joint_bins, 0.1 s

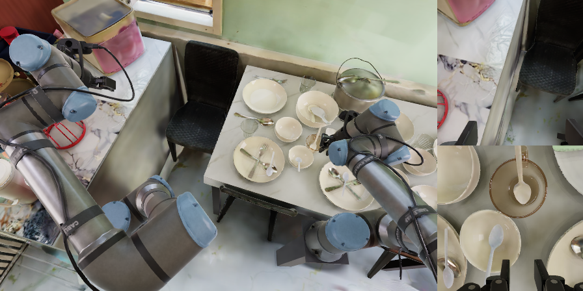R joints -78 -68 -137 -60 104 28, 329 -387 144, 6 23 -97, -26 -94 -23, 28. L joints -45 -54 -109 -85 72 39, 378 449 419, 49 1 -87, 2 -100 0, 87. Camera -177 30 1049, 49 2 -87, 5 -100 0

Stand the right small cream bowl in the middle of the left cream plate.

129 127 126 131 128 129 80 128 128 128 128 128 128 254
